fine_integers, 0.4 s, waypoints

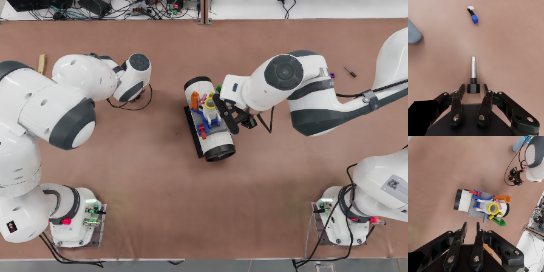R 263 -89 320, 23 14 -96, 83 49 27, 26. L 508 335 20, 18 31 -93, 87 -48 1, 50. Camera -87 14 1038, 35 0 -94, -1 -100 0
26321,-8866,31955,14817,25899,3583,2577,50838,33509,1960,-25216,-14899,-4714,5009

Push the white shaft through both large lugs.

26306,-8869,31950,14708,25902,3521,2542,50636,33655,2068,-25209,-14897,-4690,5041
